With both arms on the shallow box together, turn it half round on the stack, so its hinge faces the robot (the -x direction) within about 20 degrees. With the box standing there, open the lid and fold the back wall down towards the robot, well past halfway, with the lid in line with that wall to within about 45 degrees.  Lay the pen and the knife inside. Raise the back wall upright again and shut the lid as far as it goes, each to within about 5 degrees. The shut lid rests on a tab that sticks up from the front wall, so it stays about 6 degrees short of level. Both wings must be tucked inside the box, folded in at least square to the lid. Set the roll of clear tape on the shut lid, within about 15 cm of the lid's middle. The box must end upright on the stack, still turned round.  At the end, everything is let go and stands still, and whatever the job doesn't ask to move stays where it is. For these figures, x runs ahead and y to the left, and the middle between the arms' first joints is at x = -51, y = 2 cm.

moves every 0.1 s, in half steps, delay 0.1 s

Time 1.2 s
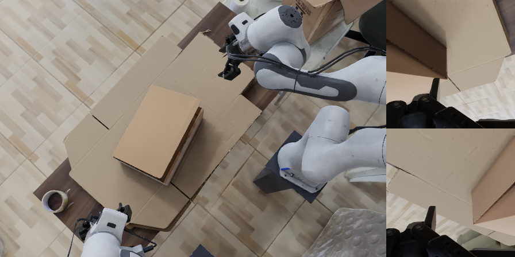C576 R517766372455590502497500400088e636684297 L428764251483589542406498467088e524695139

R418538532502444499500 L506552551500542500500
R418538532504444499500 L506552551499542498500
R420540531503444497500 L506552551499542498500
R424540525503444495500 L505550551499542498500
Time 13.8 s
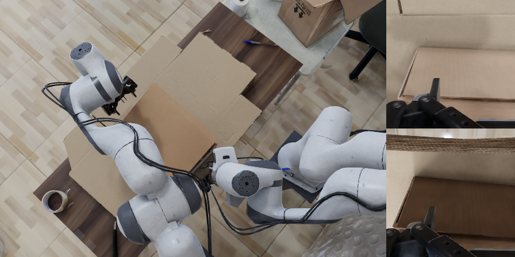C576 R509801285477595522436502423088e632690265 L433800345520597484566499575088e473715250

R487496500501506508500 L470504498
R487494500501504508500 L472504497
R487494500501504508500 L475502496
R487494500501504508500 L476504498
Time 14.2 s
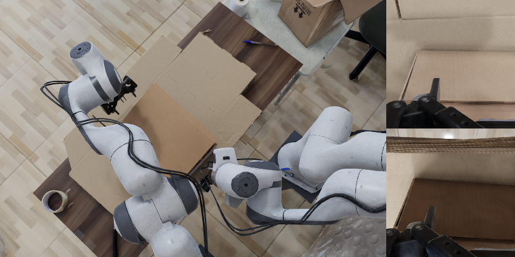C576 R509801285477595522434502424088e631690265 L432800345520597484567498574088e471716250

R490496501502502506500 L480504498
R494498502 L487504498
L496502499
hold
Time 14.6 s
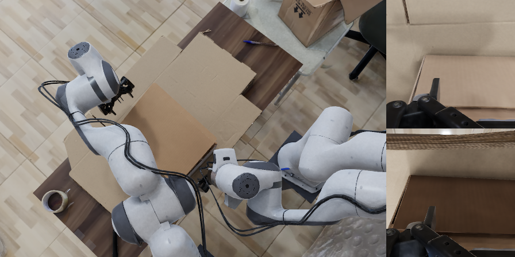C576 R507801285475594523434500425088e631690265 L430801345518597484567500574088e470717250

hold
hold
hold
hold
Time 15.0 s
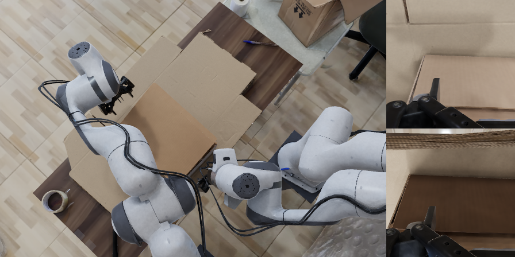C576 R507801285474594523433500425088e630690264 L430801345518597484566500575088e470717250

hold
R490526508500502500500 L514524491494504494500
R477550514500506500500 L528548484489506487500
R471558520499506498500 L534556482489506485500
R469556521499504496500 L535556484491506486500
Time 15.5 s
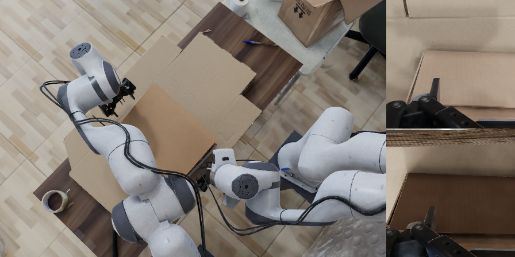C576 R505804286473593524432500426088e627689263 L432804343521596480567501575088e469718251

R470538518 L531536485496506489500
R470522512 L528516482499504492500e485482482
R471510508 L525502479502502493500e485466473
R473504509 L521498474
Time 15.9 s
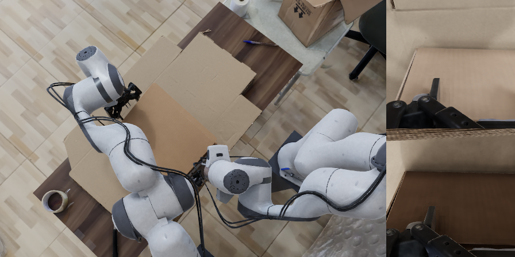C576 R502809290475593525431501427088e616686263 L436810342524594476568502573088e469721252

R481498513497490499500 L502492468504490499500
R488494521498482501500 L492488463502484499500
R494490538500468500500 L481488449500472500500e481440449
R499490555500458500500 L473488437499462498500e478434442
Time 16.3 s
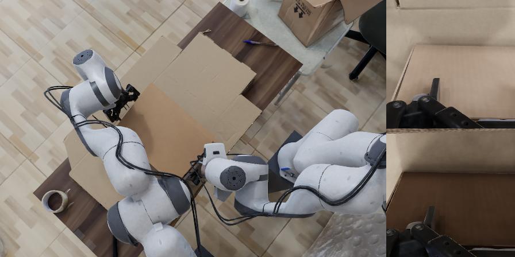C576 R500810292474594523434500425088e612684266 L434811340525594478565501576088e466719249

R503492566500450500500 L471490427501452496500
R503494571498444501500 L473490418501448496500
R503498571498442501500 L487492416501444496500
R505502570497440499500 L496490413501444496500
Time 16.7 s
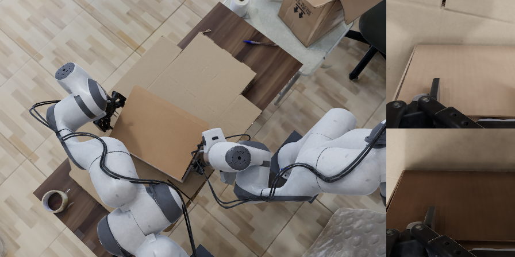C576 R500808302470594517453501412088e611681274 L424810332529594483546501589088e461713243

R502504569499440498500 L506492410501442497500
R500504568500440500500e474480585 L511492406503442497500
R494504565500440500500 L521492404503442497500
R491504562498440501500 L528492402503440497500
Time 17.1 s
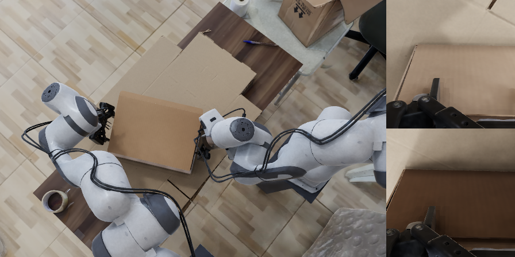C576 R501808314467594508479501402088e608678286 L419810322532594492520502598088e461705235

R486504559498440501500 L536492401503440497500
R482504559498440501500 L541492402504440499500
R479504556497440499500 L549490401504440499500
R475504553495438497500 L558490402504440499500
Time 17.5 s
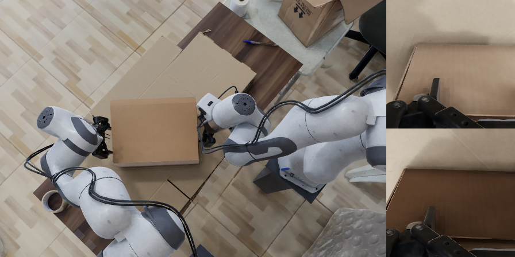C576 R501808324465594501503502400088e606676295 L419810313534594500496502600088e464697227

R472502549495438497500 L567490404504438501500
R470502548495438497500 L574490406504438501500
R468502544495438497500 L583490407504438501500
R465502539493438498500 L590490409504438501500
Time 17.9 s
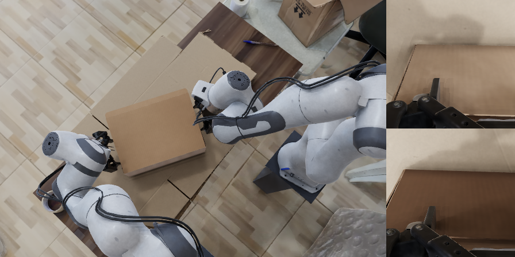C576 R500809335468594491534503406088e601676303 L425810300532594510465502594088e473687216

R463502534494438500500 L597490413504438501500
R460502530494438500500 L601490418504438501500
R461504522494442500500 L602490426504444501500
R463506515494448500500 L599492435504448501500
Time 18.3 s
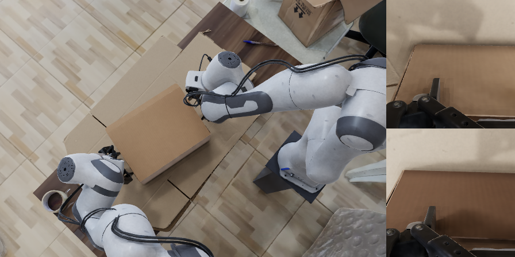C576 R497809344473595483559502419088e594677307 L434810290528594518441502581088e482681206

R465508503494456500500 L588494449505456503500
R469508496493462498500 L579496459505464503500
R481506494493472498500 L559496463504474501500
R490504495491480499500 L543494464506480500500
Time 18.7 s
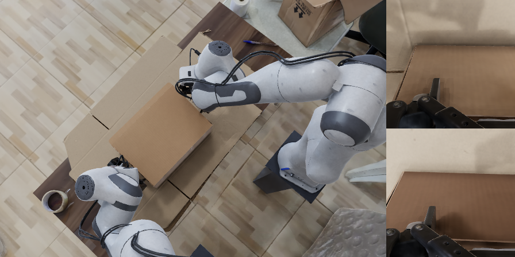C576 R494809348476595479572503431088e588678309 L442810284524594523428502569088e490678198

R503498503491486499500 L520492464504486501460
R515494514491490499500 L501490460504488501460
R523484524478498492500 L467486465494476502461
R527476531466504486500 L437482470487464500471
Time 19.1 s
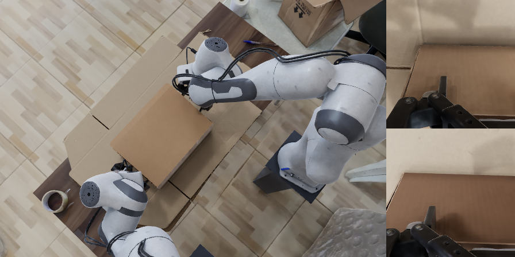C576 R494809350479595475576500435088e585678310 L445810280523594524423502564069e493677195

R525470538458510480500 L418478477479456501481
R521468544454512477500 L409476486476452498491
R510470541453516474500 L406482498473452496500
R499472536451518474500 L406490508471450495500
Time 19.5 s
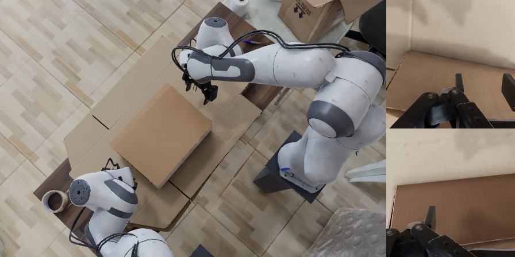C576 R499804355485590459572481433088e582680314 L434805278517597519412506547045e492677195

R487474532451518472500 L408498520470450493500
R481474532451518472500 L411502530470450493500
R473474532451518472500 L413506542470450493500
R469474534451518474500 L415508548470452493500
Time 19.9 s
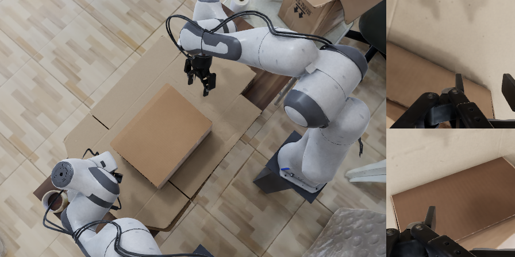C576 R500800359491580441561457433088e572684321 L421803281514599509403512523045e484679202

R463472534451516474500 L417508553470452493500
R458472533451516474500 L416508558470452493500
R454472532451516474500 L417508562471452495500
R449472530451516472500 L420508565471452495500
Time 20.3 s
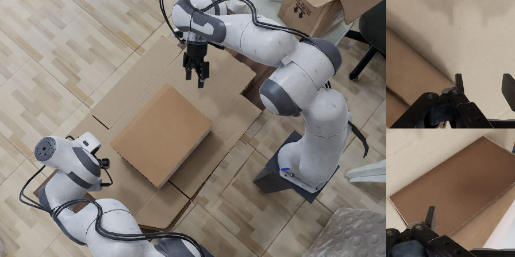C576 R496796364493565424547435440088e561694330 L409802289516599498401516497045e474685212

R446472529451516472500 L434508567469452496500
R446474527451516474500 L444508567469454496500
R445474525451516474500 L466506568469454496500
R444474523451514474500 L484504571469454496500
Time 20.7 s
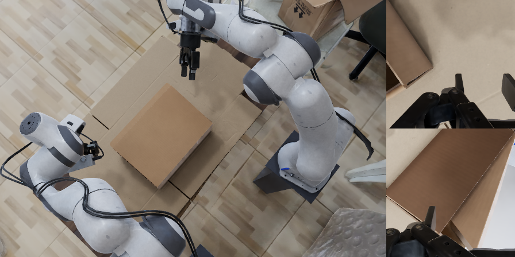C576 R490792367492547412532418453088e554706341 L401802297520597488405515471045e465694223

R444476521451514474500 L511500570470454498500
R443478519451514474500 L530498570470454498500
R446482516454512477500 L543498564472456499500
R453484511458508480500 L544496557476462498500
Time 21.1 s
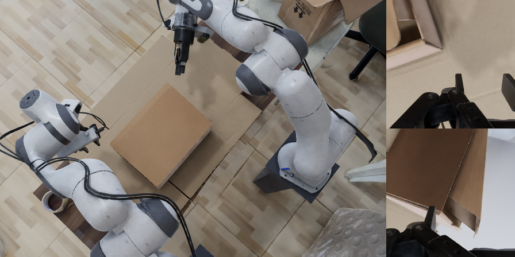C576 R482789370487527405516406471088e551719351 L404802307525594478415510448045e461704233

R461484509463506483500 L540498550482468498500
R474486504475502487500 L525498536491478497500
R478486503480502490500 L521498531492482496500
R481484500480500492500 L522498527494482494500
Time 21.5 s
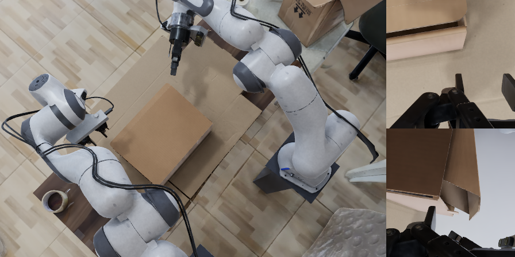C576 R476789372482513402507401485088e551728357 L409801313527592471424503435045e460710239

R480482498481500494500 L523498526496484493500
R485486499483500493500 L523500526496486495500
R487488498484500495500 L521500525496488495500
R489488497484500495500 L521498525498488494500
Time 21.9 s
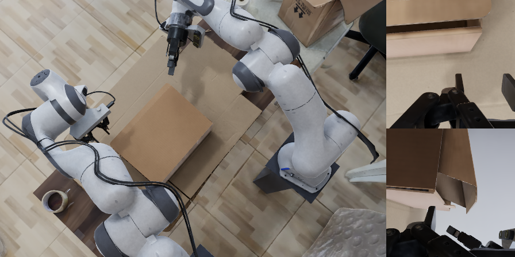C576 R474788373481508402503400491088e551732359 L412801315530590469429500430045e460713242

R489488497484500495500 L521498525498488494500
R491488497484500495500 L520498523499488496500
R492488496486498496500 L516500518501492496500
R496490495489498499500 L513500515503494495500
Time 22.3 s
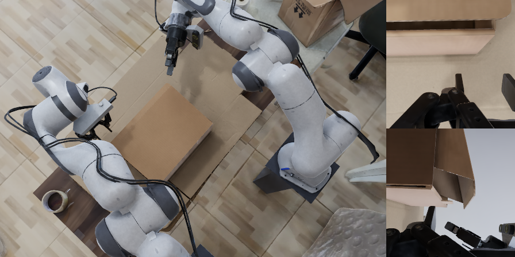C576 R472787373479504402500400496088e551734360 L414801317532589468432498426045e460716243

R499490496492496501500 L510500511503496495500
R500490494494496500500 L508500510503498495500
R500488494494496500500 L508500510503498495500
R501492496 L508500510504498494500
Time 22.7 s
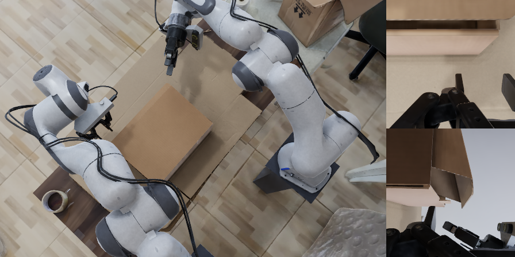C576 R472787373479502402500400498088e551735360 L415801317532589468433498426045e460716244

R499498496 L505502509
L503500503
hold
hold
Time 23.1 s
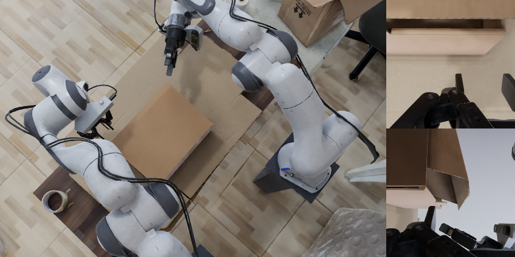C576 R472786373480500402500400500088e551736361 L416801318534589470435500424045e460717244

hold
hold
hold
hold
hold
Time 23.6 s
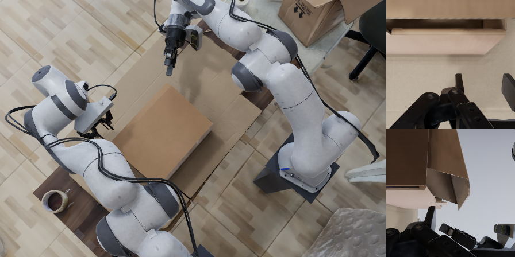C576 R472786373480500402500400500088e551736361 L416801318535589470434500425045e460717244

hold
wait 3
R495496479 L513500502497500499500
R489494455 L525500504494500496500
R485492437 L535500505494500494500
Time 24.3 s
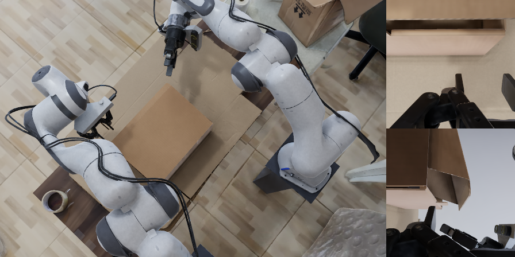C576 R471786372481500402500400500088e550736360 L416801318535589470434501425045e460717244

R484492427 L541502509492498494500
R486494433 L542504511492498494500
R490496440505504503500 L541504514491496492500
R496498444505506503500 L541504514491494492500
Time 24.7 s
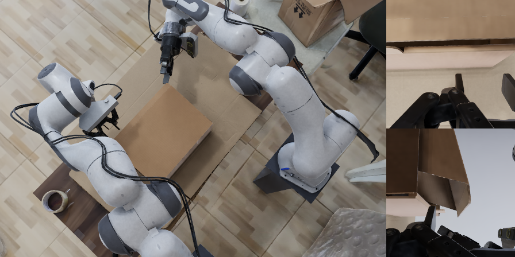C576 R468785363483498402498400502088e548731356 L422800318538586466432501427045e461717245

R499502448505506503500 L539506514491494492500
R501504451505506503500 L539506514490494495500
R501504453506504504500 L541504516490494495500
R501512466502504499500 L542504518490492495500
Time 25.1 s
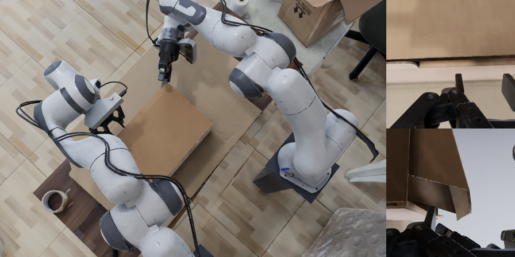C576 R467785357482498402498400503088e547727353 L428800319541583463432501427045e462719247

R499518479498504494500 L542504518489492493500
R497530491491504486500 L535500509492492494500
R491540499484504478500 L527496504492494496500
R490534501486504484500 L519492500495494497500
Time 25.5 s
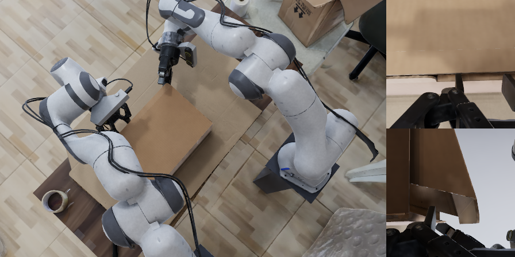C576 R467786354482497402495400504088e546726352 L434800320544580460432501427045e462721249

R491526503490504491500 L516488499496494499500
R494526502496500495500 L514482497496494499500
R496526499 L514474497496494499500
R497526499 L515460495496492499500
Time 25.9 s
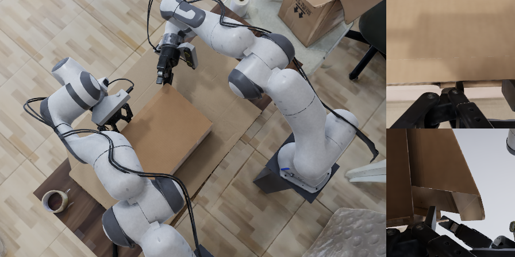C576 R466787355480493402488401510087e546728353 L435800319546579459432502427045e463721249

R497526499 L517448494496492501500
R497526499 L523428488496494501500
R497526499 L528412482494494500500
R497526499 L530420482494494500500
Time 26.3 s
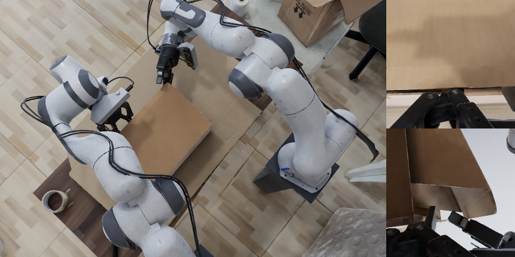C576 R466787355480492402488401511087e546728353 L437793318547578459432502427045e463719248

R497526499 L534418476494494500500
R497526499 L541418471494494500500
R497526499 L539432472494494500500
R499526498 L547430463493494498500
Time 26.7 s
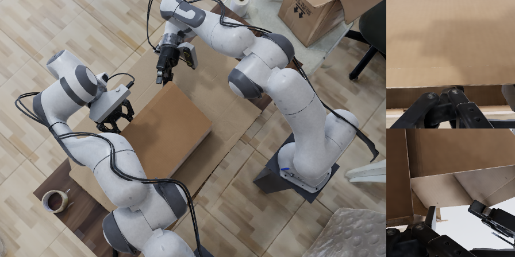C576 R466787355480492402488401511087e546728353 L440783316547577458432502427045e465715246

R499526498 L553430457493492498500
R499526498 L551440458493492498500
R499526498 L557438451494494500500
R499526498 L564438445493494498500
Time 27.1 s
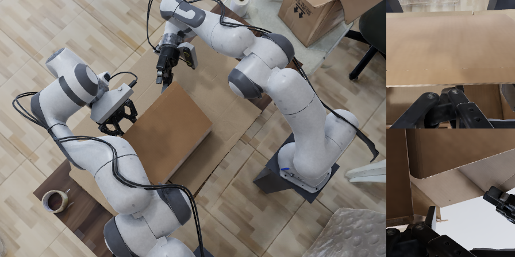C576 R466787355480492402488401511087e546729353 L445772312549576457432502427045e468707242

R499526498 L561446448494494500500
R499526498 L572452451494494500500
R499526498 L581456454494494502500
R499526498 L595460456496494501500
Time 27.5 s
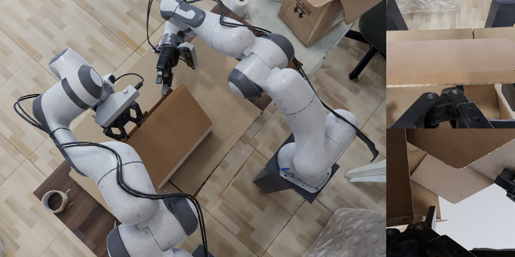C576 R466787355480492402488401511087e546729353 L452764307550575456432502427045e472700236

R499526498 L601460456497494503500
R499526498 L602466453497492505500
R499526498 L600474454501492508500
R499526498 L600486452503492509500
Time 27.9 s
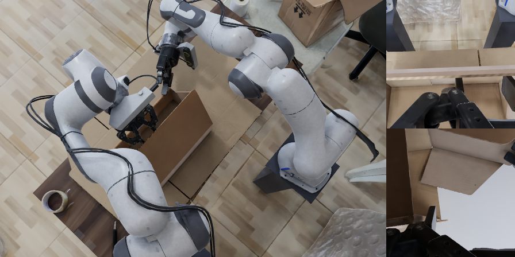C576 R466787355480492402488401511087e546729353 L465757302551573454432502427045e478692229

R499526498 L601496449503492509500
R499526498 L602514451504492511500
R499526498 L600530454504492513500
R499526498 L582558468506492513500
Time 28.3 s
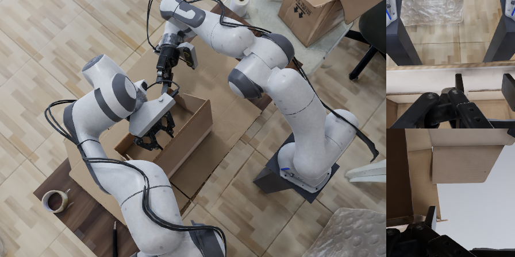C576 R466787355480492402488401511087e546729353 L478755297549575456431502427045e485685221

R499526498 L567580480507492515500
R499526498 L546594493507492515500
R499526498 L536602501507492515500
R499526498 L529604505507492515500
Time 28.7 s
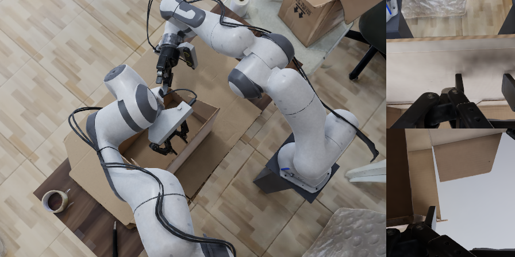C576 R466787355480492402488401511087e546729353 L487765296546579459432502427045e489682215

R499526498 L525602506507492515500
R499526498 L530598502510494518500
R499526498 L535596499511494520500
R499526498 L548590486514496523500
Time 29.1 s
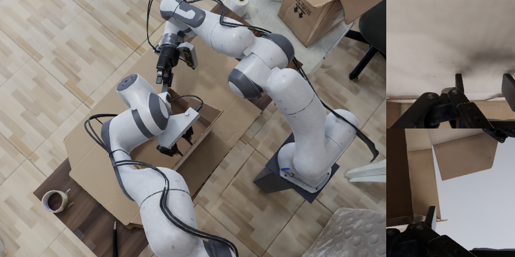C576 R466787355480492402488401511087e546729353 L490779298543582463433503426045e491682215

R499526498 L556584473515496527500
R499526498 L563566454519496532500
R499526498 L565550436522496535500
R499526498 L563542424525496536500
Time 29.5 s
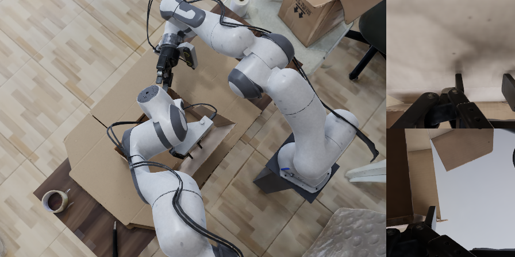C576 R466787355480492402488401511087e546729353 L499792298537588470433503426045e494681212

R499526498 L559540417525496538500
R499526498 L552548417528494539500
R499526498 L547554421528494539500
R499526498 L540562425528496539500
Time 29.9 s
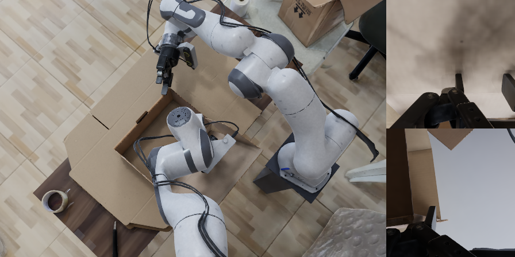C576 R466787355480492402488401511087e546729353 L509799290525595481433502426045e500677199

R499526498 L536568431528496539500
R499526498 L528574440523496532500
R499526498 L524578446520496527500
R499526498 L515578457515496518500
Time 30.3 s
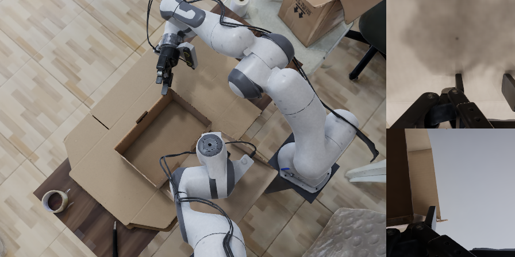C576 R466787355480492402488401511087e546729353 L517809282511599491433501426045e505676191

R499526498 L512576466509496514500
R499526498 L508564478506496511500
R499526498 L506556487504496507500
R499526498 L502534493504498505500
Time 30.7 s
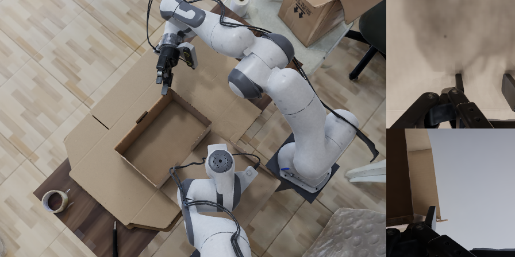C576 R466787355481492402488401511087e546729353 L519819277506600495433500426045e506676192

R499526498 L496516495504498505500
R500518500506502498500 L480480492504498507500
R503508503509502497500 L466450488506498506500
R506498504513504496500 L452424482507498508500
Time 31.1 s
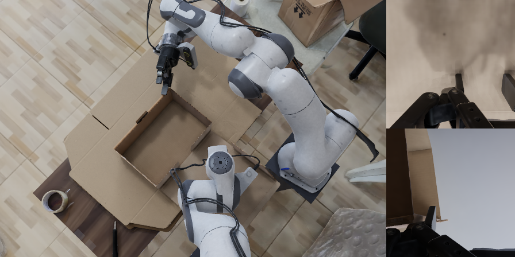C576 R466787355481492402488401511087e546728353 L519821277506600495434500425045e506677194

R506496504515504495500 L453428480507500508500
R515482512522504490500 L449420475507502508500
R524468515526504489500 L446418470505502509500
R531454517530506488500 L440414467504502507500
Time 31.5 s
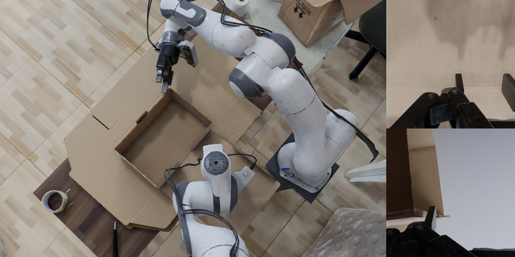C576 R466786357479496402487401507087e547727353 L514811276505600496434501425045e507676183

R528456509526506489500 L448430471504502507500
R534456508528506489460 L448428471505502509500
R538462506529506486460 L446426470505502509500
R543464509529506486460 L441422469505502509500
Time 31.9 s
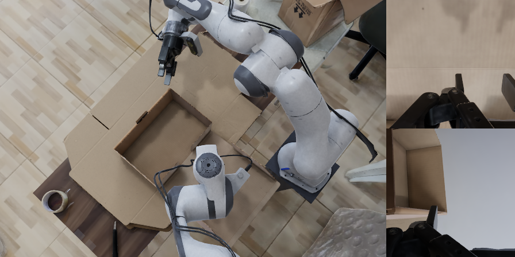C576 R469780361477508403482402496080e550719351 L508800274505600497434501425045e508678171

R537468504525506487466 L447432474505502509500
R535472503524506490476 L450436477503502509500
R532478502520504491486 L455444479503502509500
R532482500518504492500 L458450482501502510500
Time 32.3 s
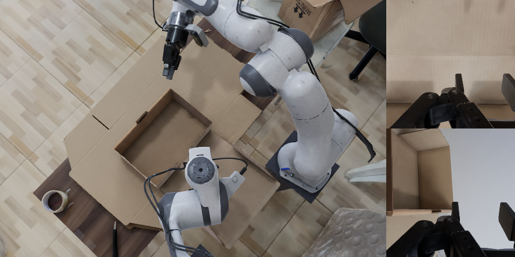C576 R473776364476518405478403487045e553712348 L503792272505600499434502425045e510680162

R527484499516504492500 L463456485501500508500
R525488498516504492500 L466464488501500508500
R521490495515502493500 L469470489501500508500
R521492493515502493500 L472474491501502508500
